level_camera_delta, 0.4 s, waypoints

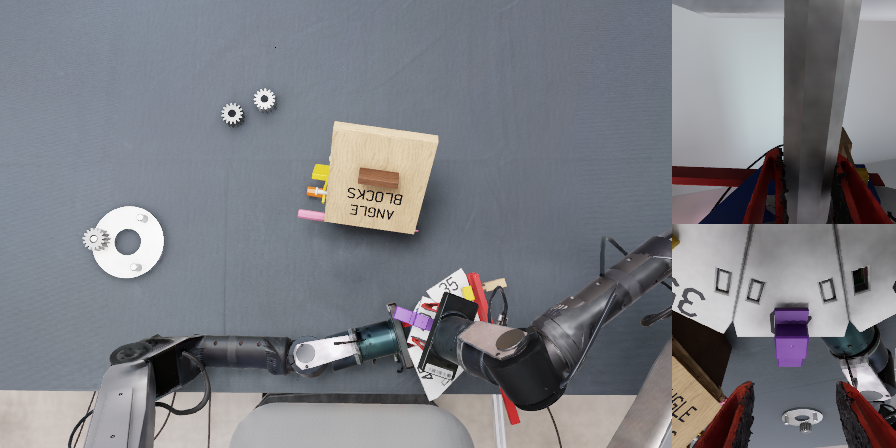R 114 773 -57, -32 94 12, -34 1 -94, 42. L 167 892 -67, 97 0 26, -26 0 97, 24. Camera 995, -1 99 11, 100 1 0

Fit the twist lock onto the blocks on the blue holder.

R537478509498524513501 L500500500500500500476
